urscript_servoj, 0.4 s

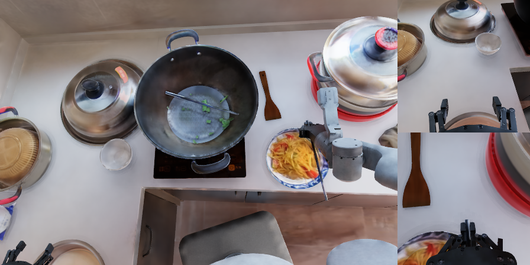R joints 23 95 -59 -129 109 3 -44, 366 -372 39, 61 -14 -78, -23 -97 0, 6. L joints 59 33 -79 -126 -41 42 -61, 259 425 208, 76 -31 -57, -37 -93 1, 70. Camera 146 -56 874, 36 1 -93, -31 -94 -13
servoj([0.3994, 1.6649, -1.0339, -2.2587, 1.9073, 0.0591, -0.7641]) # right
rq_move(233) # right
servoj([1.0370, 0.5824, -1.3742, -2.1968, -0.7170, 0.7406, -1.0613]) # left
rq_move(0) # left

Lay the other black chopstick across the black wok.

servoj([0.7145, 1.8152, -0.9484, -2.2804, 2.2280, 0.3855, -0.6025]) # right
rq_move(255) # right
